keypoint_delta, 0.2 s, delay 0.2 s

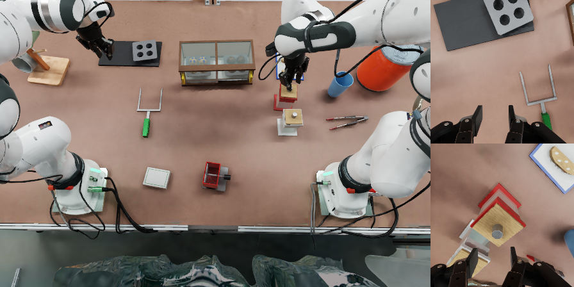R 309 868 581, 22 94 -27, 78 0 63, 50. L -434 793 666, -1 100 0, 96 1 -26, 41. Camera 1034, -1 93 36, 100 1 0

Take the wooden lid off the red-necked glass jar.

R500495502501499504495500498 L500500500496500501505500499
